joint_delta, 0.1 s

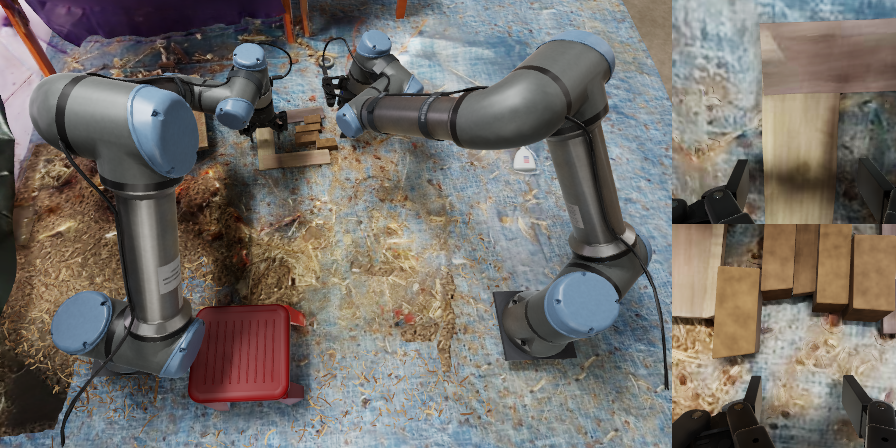R joints -48 -135 -85 -43 103 -58, 603 -40 27, -4 25 -97, 99 16 0, 57. L joints -105 -126 -97 -47 92 -22, 577 187 20, 0 4 -100, 12 -99 -4, 73. Camera -162 7 1031, 41 -2 -91, -4 -100 0

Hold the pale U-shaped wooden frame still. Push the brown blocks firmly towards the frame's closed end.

R501491500508500502501 L501495497509500505491
